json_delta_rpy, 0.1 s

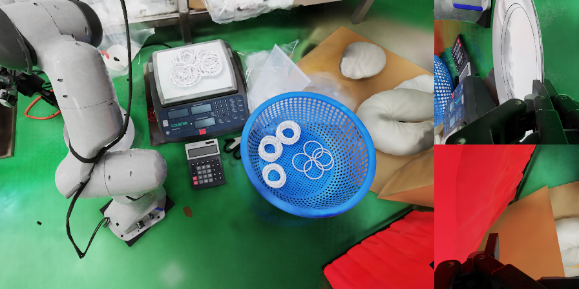R 348 -361 399, 48 -2 -88, -1 100 -3, 89. L 10 691 141, 21 -76 -61, -13 60 -79, 4. Camera 55 3 963, 26 27 -93, 71 -71 0

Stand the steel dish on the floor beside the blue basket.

{"left": {"grip": 0.00}}
